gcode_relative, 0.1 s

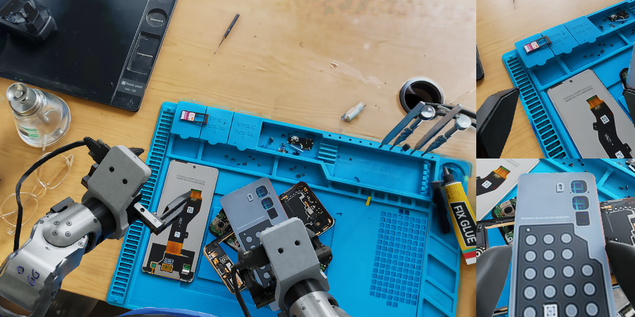R 188 -26 37, 61 45 -65, 59 -81 -2, 72. L 237 127 76, 71 -42 -56, -50 -86 0, 81. Camera 89 -4 721, 28 6 -96, 20 -98 0

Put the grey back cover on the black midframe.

T1 G91 G1 X0.0 Y0.0 Z0.0 A0.0 B0.0 C0.0 S63.5
T2 G91 G1 X0.0 Y0.0 Z0.0 A0.0 B0.0 C0.0 S81.8
